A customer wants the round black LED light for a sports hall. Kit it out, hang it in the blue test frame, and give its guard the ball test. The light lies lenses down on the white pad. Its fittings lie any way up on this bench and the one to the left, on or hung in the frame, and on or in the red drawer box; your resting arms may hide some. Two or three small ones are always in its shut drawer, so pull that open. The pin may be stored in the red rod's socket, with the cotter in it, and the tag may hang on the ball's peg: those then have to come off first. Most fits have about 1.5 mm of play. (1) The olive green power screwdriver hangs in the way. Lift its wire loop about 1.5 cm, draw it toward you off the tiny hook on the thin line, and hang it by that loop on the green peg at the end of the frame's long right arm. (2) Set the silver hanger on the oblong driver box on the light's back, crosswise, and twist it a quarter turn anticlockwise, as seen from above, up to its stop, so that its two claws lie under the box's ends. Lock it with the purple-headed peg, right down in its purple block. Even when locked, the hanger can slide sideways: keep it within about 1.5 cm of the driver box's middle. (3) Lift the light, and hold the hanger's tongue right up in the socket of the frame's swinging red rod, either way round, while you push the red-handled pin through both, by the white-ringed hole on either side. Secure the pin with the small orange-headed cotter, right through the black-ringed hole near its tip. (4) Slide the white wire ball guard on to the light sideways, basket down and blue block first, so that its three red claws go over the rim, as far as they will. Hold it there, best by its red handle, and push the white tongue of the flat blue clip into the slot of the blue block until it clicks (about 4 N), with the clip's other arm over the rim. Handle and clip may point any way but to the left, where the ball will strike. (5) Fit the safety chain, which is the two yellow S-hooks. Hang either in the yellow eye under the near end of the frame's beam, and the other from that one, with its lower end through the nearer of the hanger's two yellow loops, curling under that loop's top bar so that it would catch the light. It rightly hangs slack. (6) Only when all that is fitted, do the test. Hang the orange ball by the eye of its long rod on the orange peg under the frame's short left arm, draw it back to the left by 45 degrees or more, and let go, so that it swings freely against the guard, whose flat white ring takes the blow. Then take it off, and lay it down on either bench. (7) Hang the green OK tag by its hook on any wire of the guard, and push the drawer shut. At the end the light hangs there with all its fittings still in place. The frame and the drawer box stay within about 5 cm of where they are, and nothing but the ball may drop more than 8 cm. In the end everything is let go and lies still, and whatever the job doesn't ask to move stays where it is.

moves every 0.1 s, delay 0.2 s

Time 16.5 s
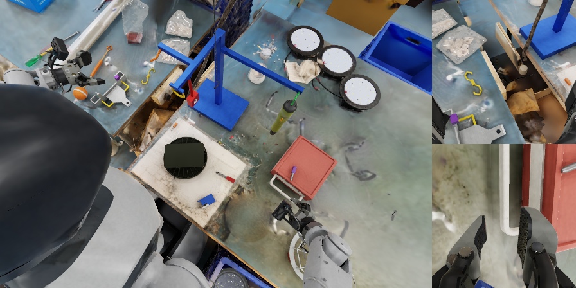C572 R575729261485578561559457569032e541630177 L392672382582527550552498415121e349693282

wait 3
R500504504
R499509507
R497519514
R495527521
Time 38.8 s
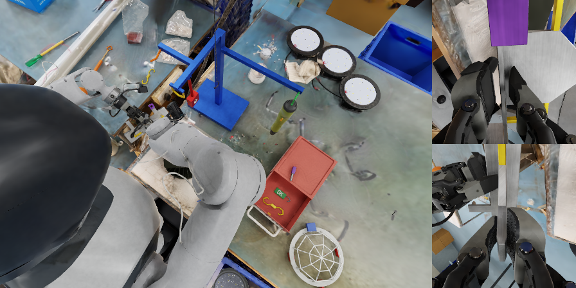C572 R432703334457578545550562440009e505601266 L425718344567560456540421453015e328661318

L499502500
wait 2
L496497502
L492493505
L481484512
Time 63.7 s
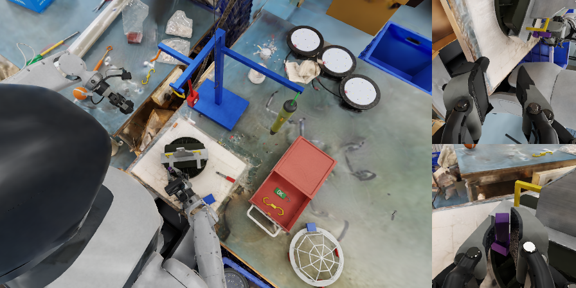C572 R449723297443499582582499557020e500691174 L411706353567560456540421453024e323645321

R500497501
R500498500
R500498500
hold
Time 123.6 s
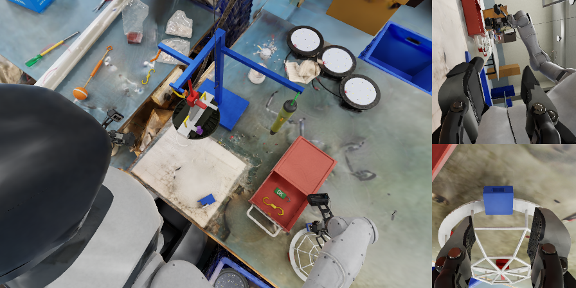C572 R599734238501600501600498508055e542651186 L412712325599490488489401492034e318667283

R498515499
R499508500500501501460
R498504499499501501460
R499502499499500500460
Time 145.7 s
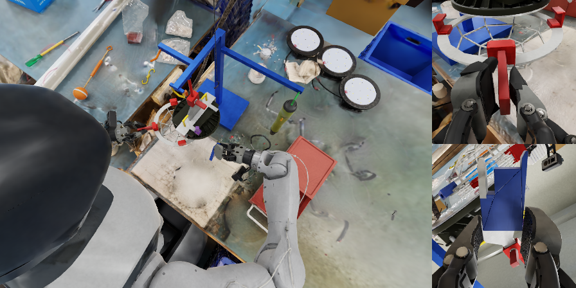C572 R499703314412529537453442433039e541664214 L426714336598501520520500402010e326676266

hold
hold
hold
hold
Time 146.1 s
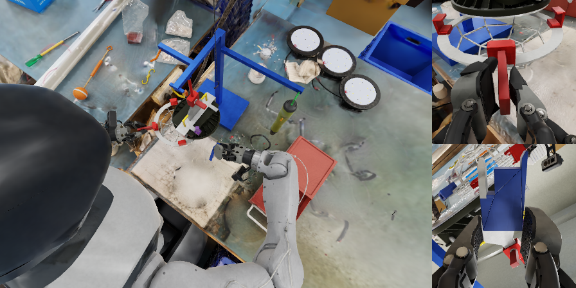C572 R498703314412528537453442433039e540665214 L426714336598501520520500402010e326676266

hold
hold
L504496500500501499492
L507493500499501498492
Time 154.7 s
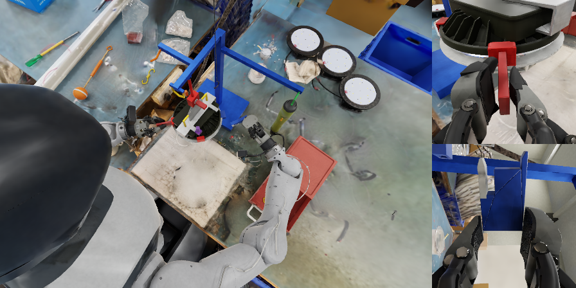C572 R528698344439489578497401484039e533671229 L447710340598494518518499402010e335685275

R494523523492512500490
R494515515495508500490
R495511509497505500490
R498506504
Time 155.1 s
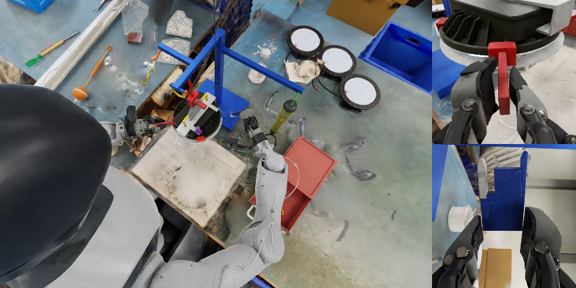C572 R528708355458500591496400499039e531674229 L447710340598494518518499402010e335685275

R498503500
R500501499
hold
R501502499
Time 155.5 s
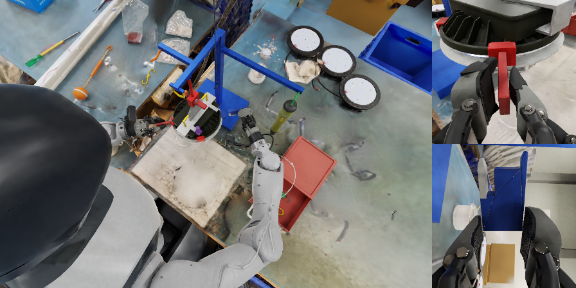C572 R527710357461502592496400500039e531674229 L447710340598494518518499402010e335685275

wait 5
R498499499499498500490
R496499499498497501490
R498497500
R498496500
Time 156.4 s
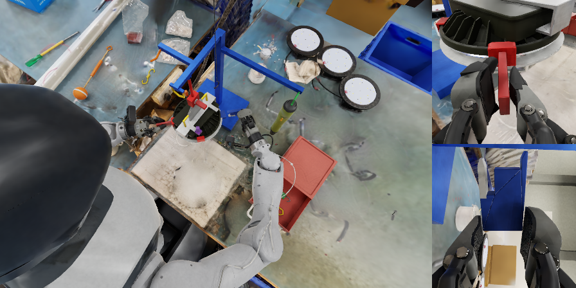C572 R526711357459503591497400502039e531674229 L447710340598494518518499402010e335685275

R496497499
R496498500
R496500499
R495500499
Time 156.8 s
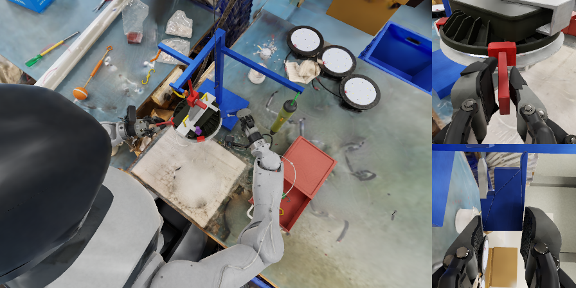C572 R525710356459503591497400502039e531674228 L447710340598494518518499402010e335685275

R494500499
R495500499
R496500499
R494500499
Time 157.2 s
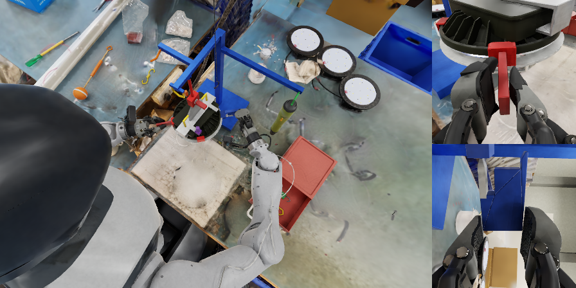C572 R524710356459503591497400502039e532674227 L447710340598494518518499402010e335685275

R493500499
R492501499
R490501499
R488501498
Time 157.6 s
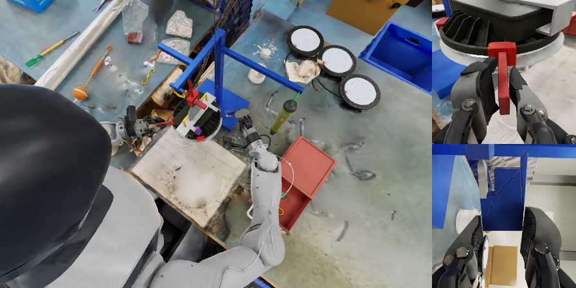C572 R524710356460504592497400502039e532674226 L447710340598494518518499402010e335685275

R487500498
R486501498500497500490
R484501498500496500490
R482501498500496500490
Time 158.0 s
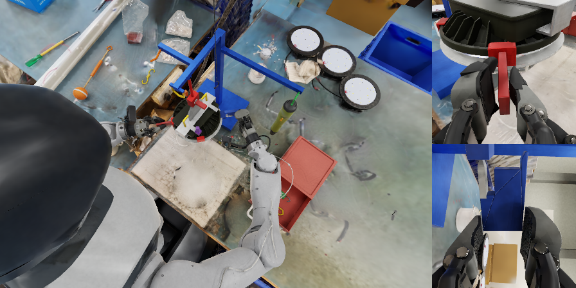C572 R524710356461504592497400503039e532674225 L447710340598494518518499402010e335685275

R500500500500500500490
hold
R498500500
R498499500
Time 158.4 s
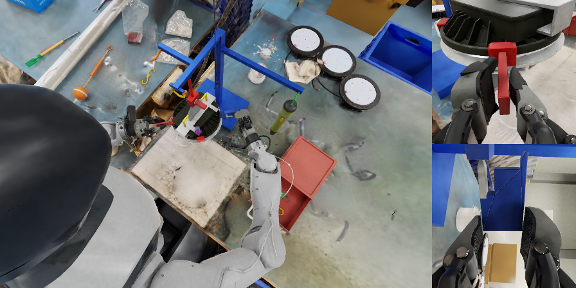C572 R524710355461504592496400503039e532674225 L447710340598494518518499402010e335685275

R498500500
R502499502
R507499504501498500490
R510497505501497500490
R512495507501498501490
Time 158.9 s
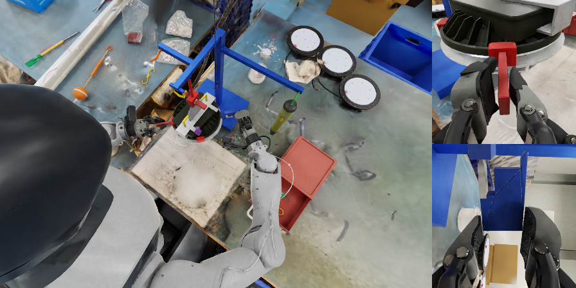C572 R524711355460504592496400503039e532674226 L447710340598494518518499402010e335685275

R508495505
R503496504
R500496502
R501496502
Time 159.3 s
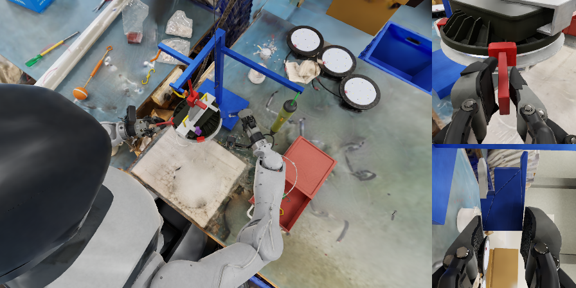C572 R527711356458504591497400503039e531674230 L447710340598494518517499402010e335685275

R501496501
R501496501
R501497501
R501498501
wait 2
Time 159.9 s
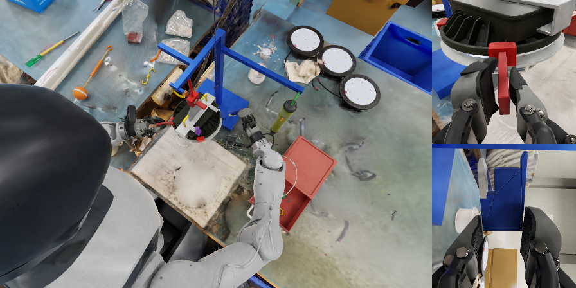C572 R527710357458503591497400502039e531674230 L447710340598494518518499402010e335685275

hold
R498500500
R495501500500499501490
R496501499
R496502499
R495502498
R495502498
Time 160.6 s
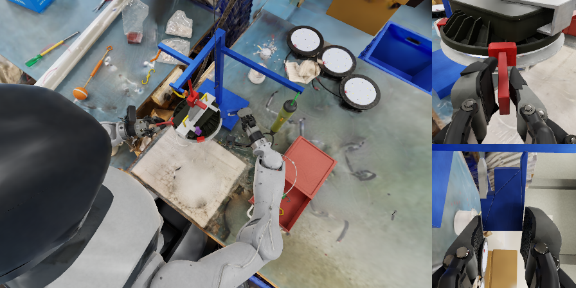C572 R526709357457502590498400502039e531674230 L447710340598494518518499402010e335685275

R496503498
R495504498
R494504497
R495505497
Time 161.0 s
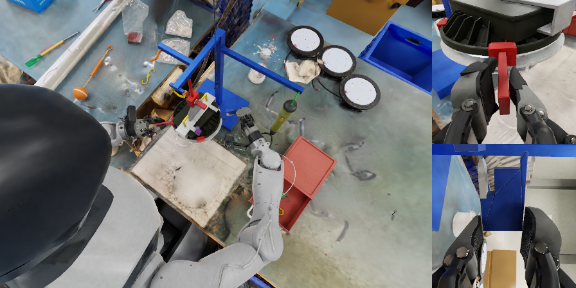C572 R524709357457502590498400501039e531674229 L447710340598494518518499402010e335685275

R496505497
R494505497
R492505497
R492505497
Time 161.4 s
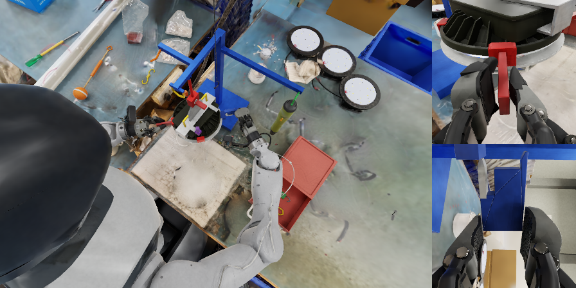C572 R523709357458502591498400501039e531674228 L447710340598494518518499402010e335685275

R490505497
R488505497
R486505497
R486505497499497500490
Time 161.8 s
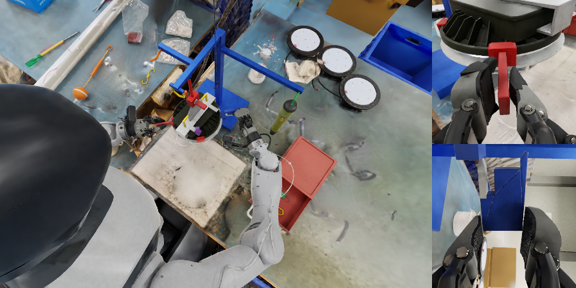C572 R524709356459502591498400501039e531674227 L447710340598494518517499402010e335685275

R484505497499496500490
R482505496499496500490
R500500500500500500490
hold
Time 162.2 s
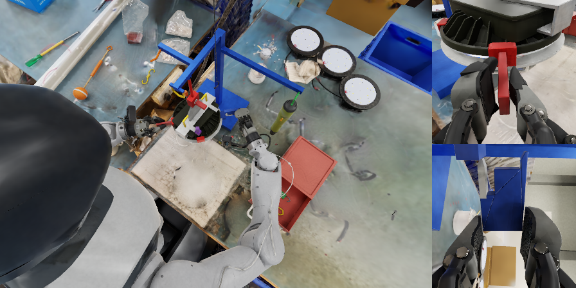C572 R523709356460502592497400501039e532674227 L447710340598494518518499402010e335685275

R498501500
R498501499
R498501499
R500501500
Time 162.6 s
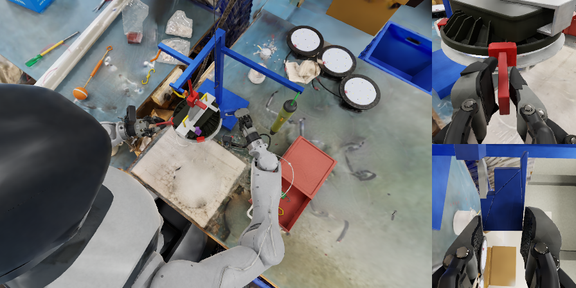C572 R523709356460502591497400501039e531674227 L447710340598494518518499402010e335685275

R503502501500498500490
R507503502
R511503503499498500490
R509502502
R508501503
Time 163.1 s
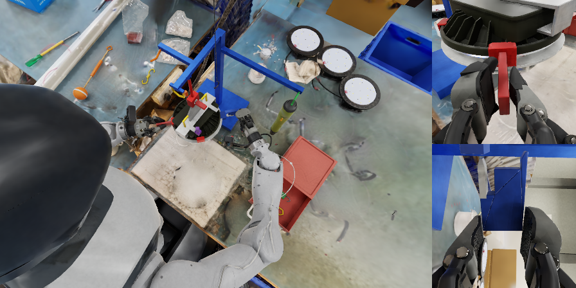C572 R525710356457502590498400501039e531674229 L447710340598494518518499402010e335685275

R504501501
R502500501
hold
hold
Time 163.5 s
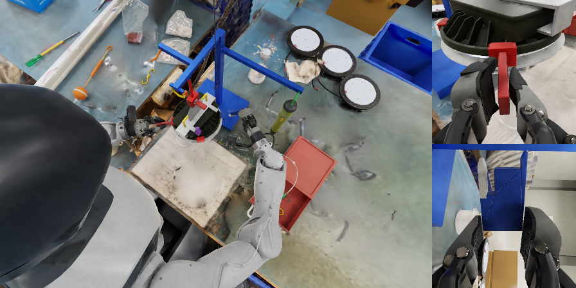C572 R527710357456503590498400502039e530674231 L447710340598494518518499402010e335685275

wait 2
R499500499
R496499499
R495500498
R494503497
R496504498
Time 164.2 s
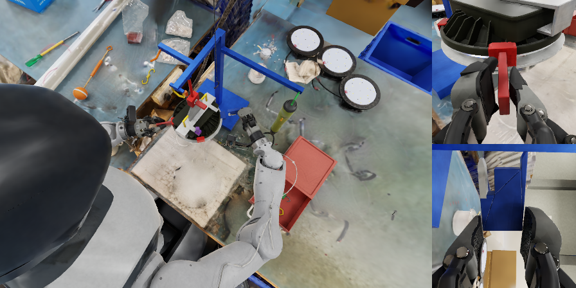C572 R526709357456502590498400501039e530674231 L447710340598494518518499402010e335685275

R498504498
R499504498
R499504498
R499504498
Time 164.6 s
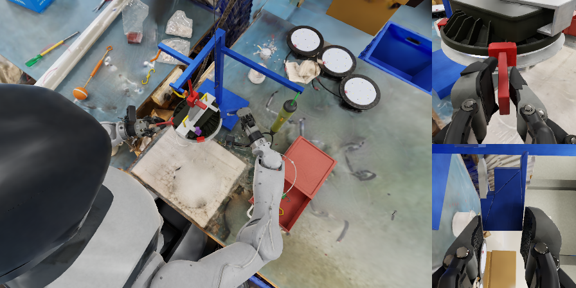C572 R525709357456502590498400501039e531674230 L447710340598494518518499402010e335685275

R499504499
R500503499
hold
hold
hold
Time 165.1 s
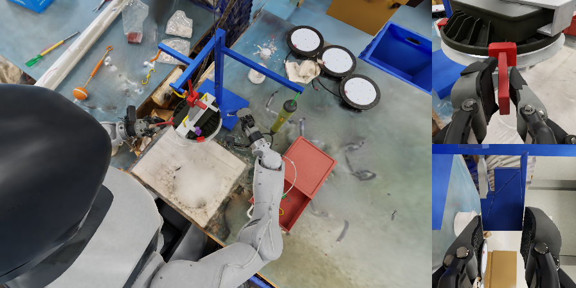C572 R525709357456502590498400502039e531674230 L447710340598494518518499402010e335685275

R498500500
R497500499
R496500499
R496500499
R495500499
R497500499
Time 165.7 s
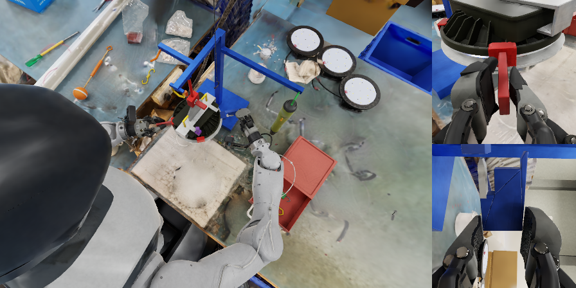C572 R524710356456503590498400502039e531674229 L447710340598494518518499402010e335685275

hold
R498500500
R498500500
R498500500
R498500499
R498500499
R498500500
